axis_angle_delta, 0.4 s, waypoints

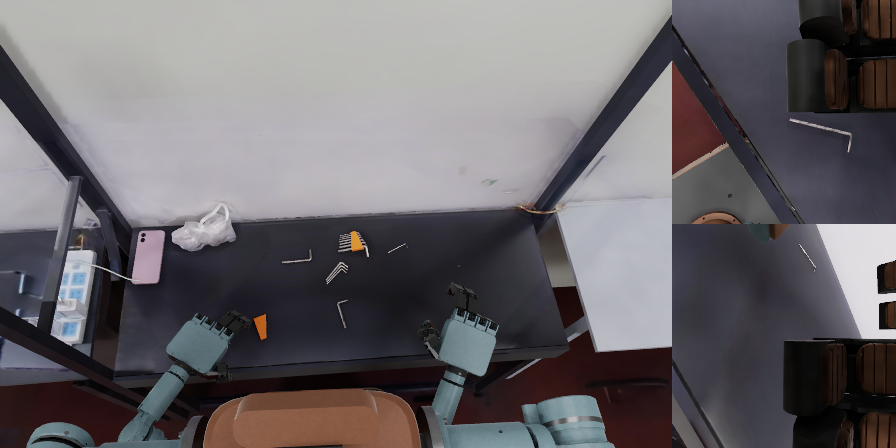R 318 -291 130, 46 19 -87, -64 75 -17, 74, tips -75 -64 115, -93 -149 119, -70 -163 116, -14 -82 62, 6 -92 53. L 270 215 29, -18 5 -98, 97 -15 -18, 117, tips -80 58 118, -106 188 105, -82 202 100, -12 83 61, 8 92 53. Camera -28 -20 1284, 45 -3 -89, -5 -100 1

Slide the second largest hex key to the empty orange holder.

right position: 0.7 2.0 -0.1; rotation: -0.35 0.36 0.87 8.1; gripper: 7.7; thumb: 0.0 -0.1 0.0; little: 0.0 0.0 0.0
left position: 0.4 -1.9 0.4; rotation: -0.15 -0.01 -0.99 5.5; gripper: 11.7; thumb: 0.0 0.0 0.0; index: 0.0 0.1 0.0; middle: 0.0 0.0 0.0; ring: 0.0 0.0 0.0; little: 0.0 0.0 0.0
